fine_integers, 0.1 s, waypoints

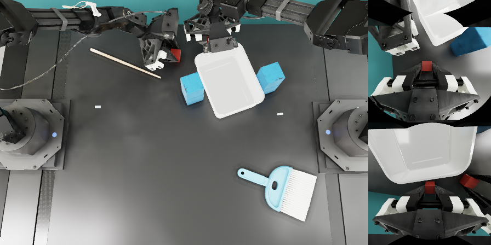R 286 -61 21, -8 -2 -100, -19 98 0, 27. L 244 45 21, -9 -62 -78, -99 12 1, 28. Camera -161 0 815, 24 2 -97, 1 -100 -2
28629,-6116,2109,2954,-30438,198,2749,24427,4472,2070,16992,-19156,5852,2758

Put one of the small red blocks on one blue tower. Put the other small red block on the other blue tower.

27774,-7062,9685,-958,-31185,-1065,1182,22046,5662,7694,18206,-18766,5919,1176
